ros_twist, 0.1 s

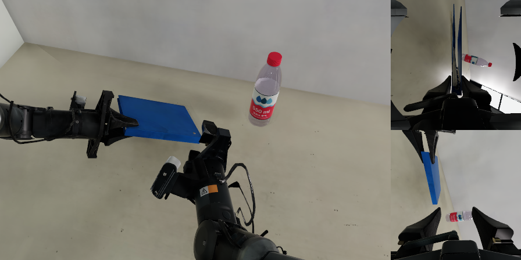R 354 24 192, 90 35 -25, 35 -26 90, 70. L 391 199 130, 51 -71 -48, 44 -26 86, 21. Camera 18 -54 691, 58 16 -80, 26 -97 0

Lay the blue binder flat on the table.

right_twist: {linear: {x: 0.000, y: 0.000, z: 0.000}, angular: {x: 0.00, y: 0.00, z: 0.00}}
right_gripper: {position: 0.070}
left_twist: {linear: {x: -0.122, y: 0.226, z: -0.042}, angular: {x: 0.13, y: -0.16, z: 0.39}}
left_gripper: {position: 0.000}
